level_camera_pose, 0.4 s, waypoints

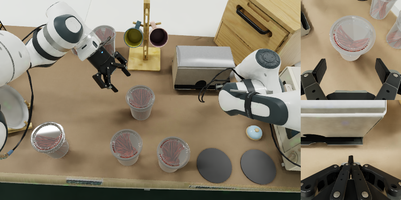R 344 787 533, 0 95 30, 100 0 1, 0. L -80 708 511, 62 70 -36, -48 -3 -88, 88. Camera 857, 3 85 53, 100 -4 0
R586697383500595530600500501000 L480677378562570464452497412088

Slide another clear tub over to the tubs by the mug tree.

L490706372562570465451500413088
